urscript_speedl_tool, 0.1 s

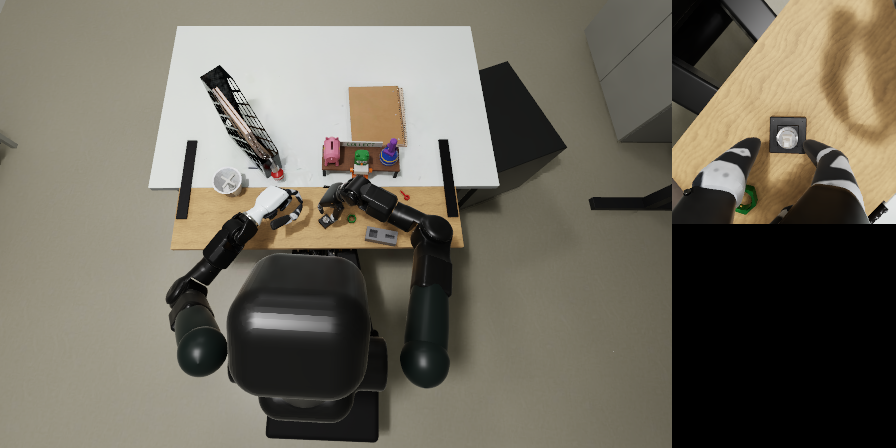R -20 1063 387, -17 96 -21, -65 5 75, 32, tips 8 45 211, 14 92 203, -3 55 138, -25 64 135, -47 75 136. L -93 998 406, 93 36 2, 9 -30 95, 0, tips 10 68 195, 17 122 182, 25 88 133, 47 96 126, 69 107 120. Camera 1120, 1 95 32, 100 -1 0

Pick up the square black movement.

speedl(in_tool([-0.013, 0.003, 0.044, -0.02, 0.03, 0.03]), a=5) # right
rq_move(144) # right
set_thumb([0.000, 0.000, 0.000]) # right
set_index([0.000, 0.000, 0.000]) # right
set_middle([0.000, 0.000, 0.000]) # right
set_ring([0.000, 0.000, 0.000]) # right
set_little([0.000, 0.000, 0.000]) # right
speedl(in_tool([0.000, 0.000, 0.000, 0.00, 0.00, 0.00]), a=5) # left
rq_move(255) # left
set_thumb([0.000, 0.000, 0.000]) # left
set_index([0.000, 0.000, 0.000]) # left
set_middle([0.000, 0.000, 0.000]) # left
set_ring([0.000, 0.000, 0.000]) # left
set_little([0.000, 0.000, 0.000]) # left
